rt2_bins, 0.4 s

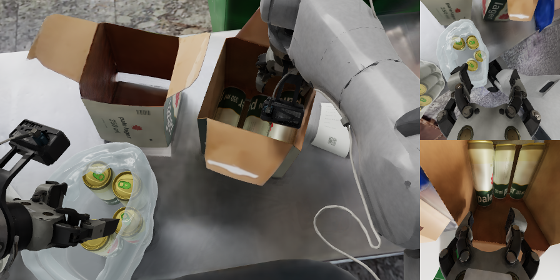R 543 -181 188, -3 -6 -100, 41 91 -7, 73. L 309 164 331, 24 -48 -84, -48 -81 33, 86. Camera 180 7 912, 35 -4 -94, -12 -99 0

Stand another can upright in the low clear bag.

0 125 123 85 107 137 128 102 128 128 128 128 128 128 72
